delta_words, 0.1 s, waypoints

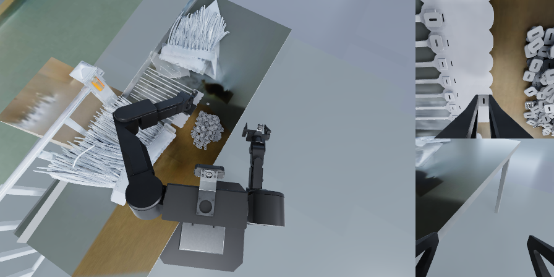R 279 1139 424, 9 36 93, 100 0 -10, 99. L -106 1167 512, 0 100 -1, 85 0 -52, 11. Camera 1212, 1 96 29, 100 -1 0

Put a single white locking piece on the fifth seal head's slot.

L left 28 down 10 away 40 tipaway 1 ccw 2 close 1
